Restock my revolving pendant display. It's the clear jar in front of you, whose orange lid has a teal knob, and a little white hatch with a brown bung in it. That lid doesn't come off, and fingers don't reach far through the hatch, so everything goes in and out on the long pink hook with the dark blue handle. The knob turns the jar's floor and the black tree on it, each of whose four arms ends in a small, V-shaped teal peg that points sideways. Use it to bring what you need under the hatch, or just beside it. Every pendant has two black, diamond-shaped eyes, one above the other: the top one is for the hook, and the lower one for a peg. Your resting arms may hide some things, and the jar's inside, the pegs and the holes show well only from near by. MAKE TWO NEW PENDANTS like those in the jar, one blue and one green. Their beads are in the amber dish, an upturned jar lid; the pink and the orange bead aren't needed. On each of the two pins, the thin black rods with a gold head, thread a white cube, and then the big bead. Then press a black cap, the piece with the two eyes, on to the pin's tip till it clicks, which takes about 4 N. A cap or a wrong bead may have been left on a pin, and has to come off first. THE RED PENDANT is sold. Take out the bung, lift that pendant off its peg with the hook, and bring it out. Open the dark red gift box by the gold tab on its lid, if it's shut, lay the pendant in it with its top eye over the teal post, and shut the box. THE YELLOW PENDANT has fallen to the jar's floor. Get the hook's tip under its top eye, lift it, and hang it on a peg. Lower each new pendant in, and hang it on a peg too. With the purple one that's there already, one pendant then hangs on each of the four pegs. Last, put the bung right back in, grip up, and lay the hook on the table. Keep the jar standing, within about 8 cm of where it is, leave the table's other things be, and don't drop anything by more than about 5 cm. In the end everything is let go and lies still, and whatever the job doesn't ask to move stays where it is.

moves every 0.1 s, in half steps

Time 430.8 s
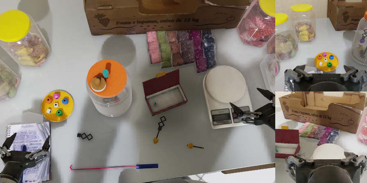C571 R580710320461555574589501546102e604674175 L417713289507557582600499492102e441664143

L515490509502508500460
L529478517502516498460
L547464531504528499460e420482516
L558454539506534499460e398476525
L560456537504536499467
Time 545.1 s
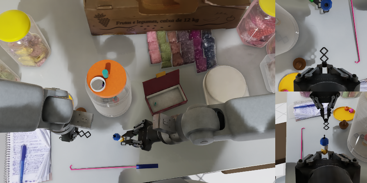C571 R484728286430572500509508599017e625657293 L445735292500600499485499401012e413575274

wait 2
R502496502497504508490 L509494497501496492490
R503492505494508513490 L517488497501490484490
R511496506491512519490 L523482496500484478490
R509492506487514526490e540488460 L531476495501482472490
R515498505485514528490e540490458 L534474494501482470490
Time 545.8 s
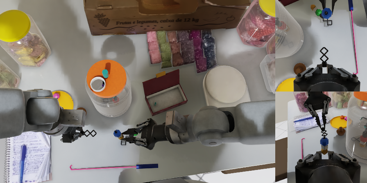C571 R483724288418557502515518597017e632655287 L451731291520598501497502400012e403575264

R517498505487514526490 L532474493499480469490
R517500505487516526490 L532474493499480469490
R514498502487514526490 L531474495501480470490
R514500502485514526490 L534474494501480470490e445532431
R513498504485514526490 L534474494499480469490e447536432
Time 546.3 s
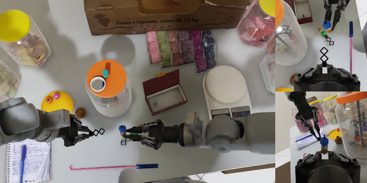C571 R485720290406533509520533592017e638656278 L460724289546588507515500401012e390581247

R515500505487514526490 L534474494499482469490
R513498504487516528490e506524467 L533474496501482470490
R514500502485516526490e502530468 L534474494501480470490
R511498504485514528490 L534474492499480469490
R506500503493508515490 L534474494499480469490
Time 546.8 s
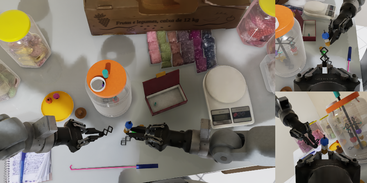C571 R488718291402510519521549585017e638662272 L470716288567572518532494405012e380590232

R504508501 L532474493501480470490
R500500498 L532474493501480470490e477544447
L534474494499482469490e480546454
L533474496499482469490
L531476495499482471490
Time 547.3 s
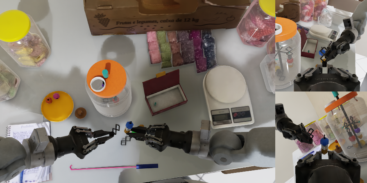C571 R488718291402510519522549585017e638662272 L479709287581550531544483412012e375601221

L529480495500484476490
L527484497500486478490
L515492497498492487490
L512502500499496494490
L515502505501496496490
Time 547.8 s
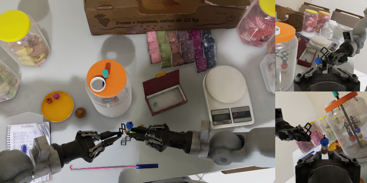C571 R488718291402510519522549585017e638662271 L484706286584539538549477416012e374609216

L515504505
L513502504500498498490
Re502506490 L511500504501498496490
Re502506490 L511502504
L509504504498498498490
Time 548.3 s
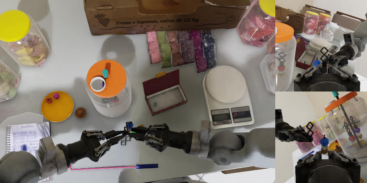C571 R488718291402510519522549585017e638663270 L488706287584536540550475417012e373618210

L509502504
L506502501
L502500502
hold
hold
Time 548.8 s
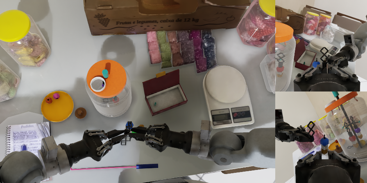C571 R488718291402510519522549585017e638663270 L489706288584536540550474418012e373622207

hold
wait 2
L503488507
L508474514
L514476525502500498490
L515488529503500496490
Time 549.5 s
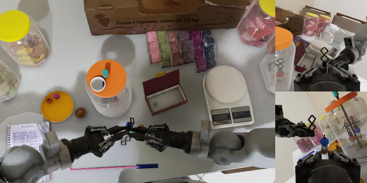C571 R488718291402510519522549585017e638663270 L491703291585536540550474417012e374627205

L507492528
L504500525504498499490
L505510519
L503512517501498496490
L501510514
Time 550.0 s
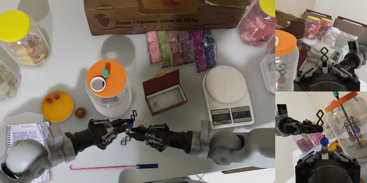C571 R488718291402510519522549585017e638663270 L493704296585533541550475417012e377644197

L502510511
L502506511
L501506508
L500508502
L498512498
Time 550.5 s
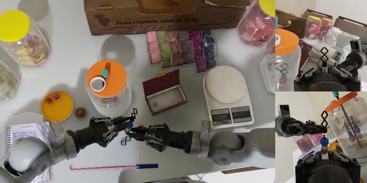C571 R488718291402510519522549585017e638663270 L493706298585533542550475417012e379649197

L498508498
L498504498
hold
hold
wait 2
L496506497
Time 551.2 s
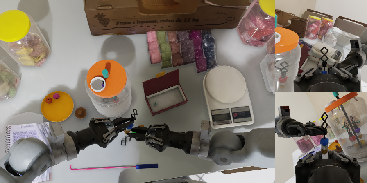C571 R488718291402510519522549585017e638663270 L493706297585533542550475417012e379649197

L495510495
L495514493
L495516491
L495518491
L495518493
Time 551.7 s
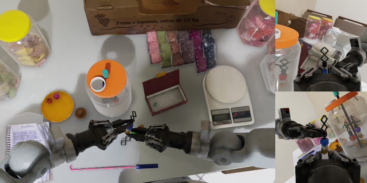C571 R488719291402511519522549585017e638663270 L493708296585531542550475417012e379648196

L495518493
R499498504 L494520491
R499498504 L492524490
R499498504 L492522490
L495518493
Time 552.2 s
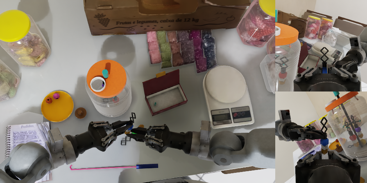C571 R488719291402511519522549585017e638663270 L492709295585531542550475417012e379648196

R501498504 L495518495
R501498504 L495518495
R499498504 L495518495
L495518495
L495518495
L495518493
L495518493
L495518493
L495518493
L495518493
L495518493
L495518493
L496508497
L500500502
R500500500500500502517
R501502496498500500517 L501504496
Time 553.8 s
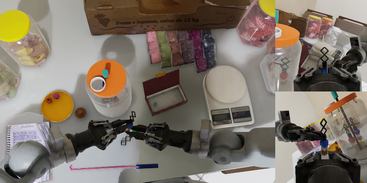C571 R488717293402509520522548585024e638663270 L492709296585532542550475417012e379648196

R501508492498498498513 L501506496
R500510486
R502508490
R501506492
R501506494
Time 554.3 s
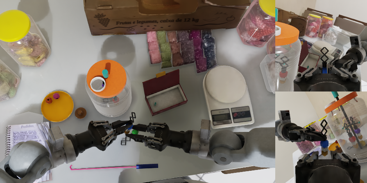C571 R488718292402510519522549585032e639662270 L492709296585533542550475417012e379647196

R526500492 L503486507
R548496490 L508474514
R538468505502494490500 L490464512503506507490
R515442517505488483500 L468462509505512515490
R500434522508490489500 L470472507505510515490
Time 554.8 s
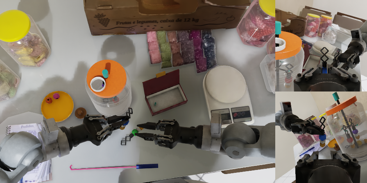C571 R495714292403518515521547586032e644653268 L489704298585537539548478415012e376641199

R492438523508492489500 L471478503504510513490
R485434526507488483500e508474499 L462478497501514516490e483398540
R482422533511488482500e505476505 L453478502504514521490
R477422537513488482500 L447480503504514521490
R477428539514488480500 L449480499502514521490e514350557
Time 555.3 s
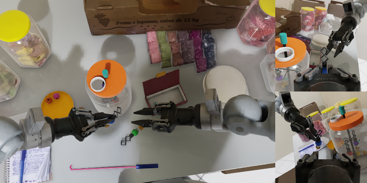C571 R492699299407536506520537591032e645646271 L478697298582550529540488409012e374614209

R477432539513490484500 L452480506505512519490e520368548
R472440542517492485500 L455492500504516523490
R469446549520492481500 L456496498504518523490
R472450542515492484500 L461496503504514521490
R471458550517494485500 L465504502503514519490
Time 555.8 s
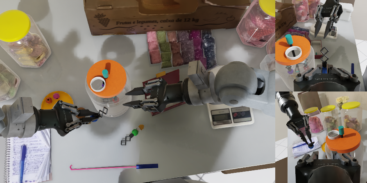C571 R487688308413549504518524596032e640645282 L468695297575563521529497404012e377594216

R469466558520496481500 L466512498502518523490
R469464551519496485500 L469512501502514521490
R468464553519496485500 L480516498501514518490
R467466559522496481500e448418574 L481524495501514518490
R472470554519496483500 L484522497501512516490
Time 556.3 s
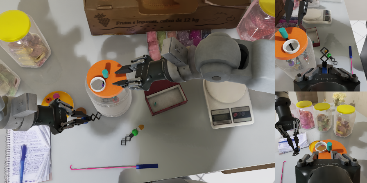C571 R479680323423563511516503599032e627637299 L461700296564576511514503401012e380587223

R487484530512498492500 L485532495501514518490
R496496509 L485544495502520525490
Re499458504 L487556492501522527490
Re499448506 L492560490499522526490e520492573
R503500505 L497566485499522526490e522498581
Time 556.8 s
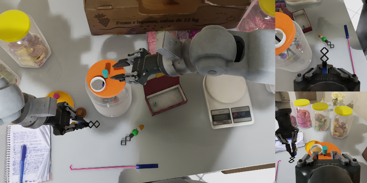C571 R478679325424564513516499599032e625626303 L457714294546589502496505400012e385583238

L500568488500524524490
Re495454503 L502542486498516514490
Re495442503 L500542490499514516490
R504500503 L495560495502518525490
L502542490500514514490
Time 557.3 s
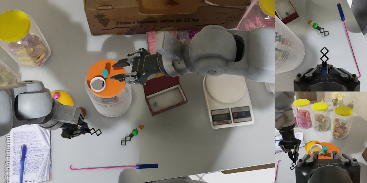C571 R478679325424564513516499599032e624621303 L456727292529596496479503402012e393583257

Re494454501 L504538489498512512490
Re491444503 L499546494499514516490
L501544492500514514490e527522556
L500536498501508508490e512526535
L502530498501504504490
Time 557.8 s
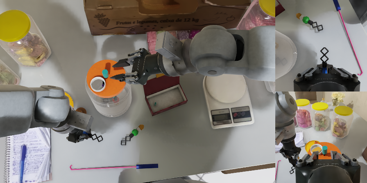C571 R478679325424564513516499599032e624615303 L456737290519598494470500404012e399587268

Re490452500 L500526500499504504490
Re487450502 L500516500
L501512504
L502512502
L502514502
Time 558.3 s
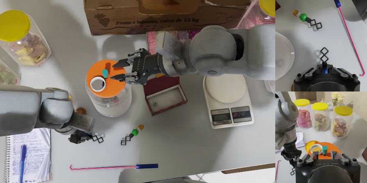C571 R478679325424564513516499599032e623610304 L456741290517598493469499405012e400590272

Re490464500 L501514504
Re488460500 L501512504
L500512502
L502508502
L502504502
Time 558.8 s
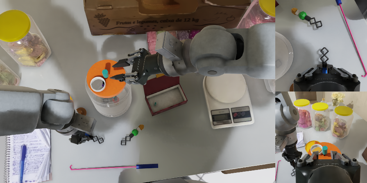C571 R478679325424564513516499599032e622606303 L456744290517598493469498405012e400592273

Re494482501
Re494484501
hold
hold
hold
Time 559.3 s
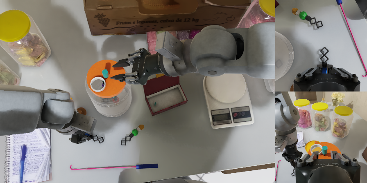C571 R478679325424564513516500599032e621604304 L456744290517598493469499405012e401592274

hold
hold
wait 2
R487510502 L500500500502500500514
R477522504 L500500500502500500512
R475528506 L499482496498500500509
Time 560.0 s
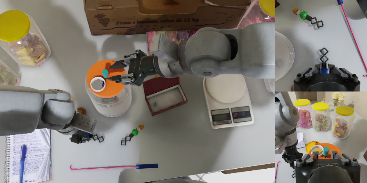C571 R475681325424564512516500599032e618604306 L456744290517598493469499405022e401591273

R474528508 L494464499
R485518505500502500477 L514452500506496503509
R497508504500502500477 L536448492509492506509
R502502502500500500484e496488499 L537462488506496503506
R500504500498500500494e494488501 L543472487507496505500
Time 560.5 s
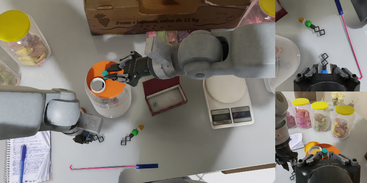C571 R473684326424564513516500599016e615605308 L460733290513599499474502403031e402585271

R502508500498500498494 L555474489510490510500
R502510500500500498494 L571470480510492510500
R502508500500504498490 L569474476508492510500e561488547
R502508500500510498490 L572476474507492507500e590470555
R502508498500510498504 L558480480507494507500
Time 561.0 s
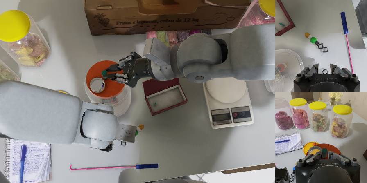C571 R472684326425564516521499598016e614605309 L477727286504600507485508402031e416582281

R502508498500514498500 L555488475505492505500
R504508501498520500490 L559496468500490502500e585486537
R504508499498518500490 L550500468498494500500e576490530
R505508497498518498504 L546510468495492495500
R502508498498520498500 L546520457491490492500
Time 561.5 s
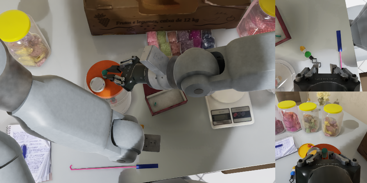C571 R473684327428564528537500593016e612606310 L490727277504600505494506400031e433581289

R503508496500520498490 L549524454489490492500e548516525
R503508496500520498490 L546524455488490490500e547514523
R503508496498518498504e481518515 L537526462490490490500
R503508496498516498500e483520513 L531526463489490492500
R503508496498512500490 L526518470491494494500
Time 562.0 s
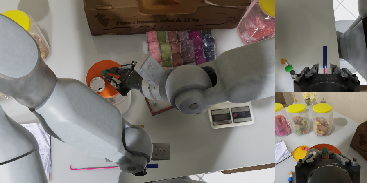C571 R473684327434564540552500585016e607609313 L501733266512599495503495400031e439588295

R503508496498512500490 L514508490
R503508496498514498504 L504502501
R503508496498508498515
R503508496500502498515
R502506498500500500511
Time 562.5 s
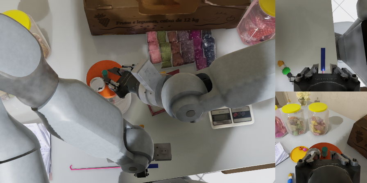C571 R473685326437564544558500582028e604610315 L502734265513599494504494400031e439590296

hold
hold
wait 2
R509490495
R516482491
R516480489
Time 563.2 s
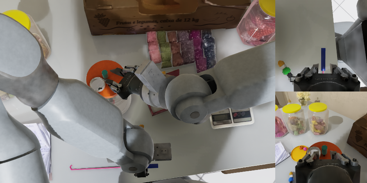C571 R475684325437564544558500582029e606609314 L502734265513599494504494400031e439590296

R512484490
R510486492
R509488494
R507490495
R507490495
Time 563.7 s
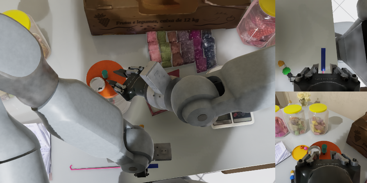C571 R478681323437564544558500582029e609608312 L502734265513599494504494400031e439590296

R507490493
R507490495
R502494498
hold
hold
hold
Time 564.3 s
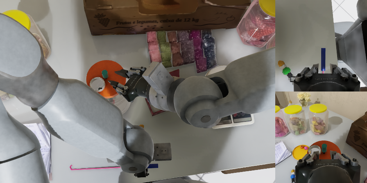C571 R479680322437564544558500582029e612607310 L502734265513599494504494400031e440590296

R519504487496492499540 L502510500
R535508474490486500540 L502520500
R547530476493490505529 L502528502
R545548477499494508510 L502530502
R544566467497494506500 L504530503
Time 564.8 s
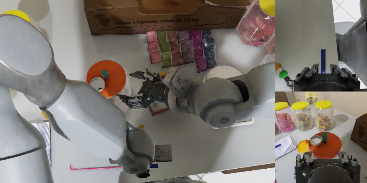C571 R487686317431562537550504587069e624613302 L503740265513599494503494400031e442596298

R535568472501498506500e544562467 L504532503e496546513
R530572479503502507500e533570473 L504534503e492552513
R522562480501502504500 L502526500
R521562483501502504500 L499512504502498500469
R522566488505504507500 L497504504502500502469
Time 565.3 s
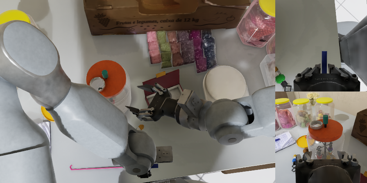C571 R492700314427555540549502587069e631626297 L504745265513599495504495400017e441603301

R527580486505504507500 L498502500500500502480
R527582484505504507500e511560482 L498502502500500500487e488508500
R529582487507506505500e510564479 L498502502500500500487e486508500
R527576486505506505500 L498500502500498500487
R518554489
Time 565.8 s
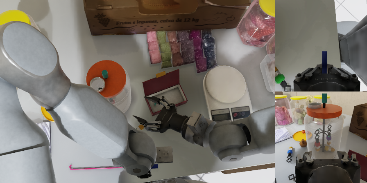C571 R498716311425547546552500585069e633638294 L504745265513599495504494400014e441604300

R509528495 L498482502
R500506500 L498468500
L500464498
L501480496
L500484498
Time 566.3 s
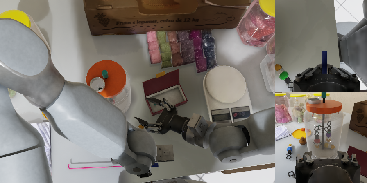C571 R498718311425547546552500585069e633639293 L504740266513599495504495400014e439599299

L499482496
L500480498e505472493
L501484496e507472493
L498486498
L499486496
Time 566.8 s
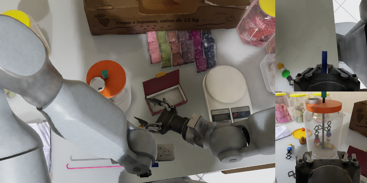C571 R498718311425548546553500585069e632639293 L504736266513599495504495400014e440594297

L501486496
L501488496
L499492496
L498496498e505492497
Le504492499
